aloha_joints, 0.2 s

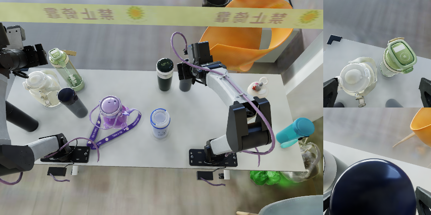R joints 16 82 55 -24 0 0, 365 -209 170, 60 17 -78, 27 -96 0, 83. L joints 14 64 76 -58 0 0, 289 382 328, 67 16 -72, 24 -97 0, 90. Camera -177 -99 926, 42 1 -91, 3 -100 0
[0.242, 1.114, 1.329, -1.018, 0.000, -0.003, 1.00, 0.271, 1.429, 0.957, -0.424, 0.004, 0.001, 0.93]

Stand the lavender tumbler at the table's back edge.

[0.242, 1.114, 1.329, -1.018, 0.000, -0.003, 1.00, 0.271, 1.404, 0.963, -0.447, 0.004, 0.000, 0.94]
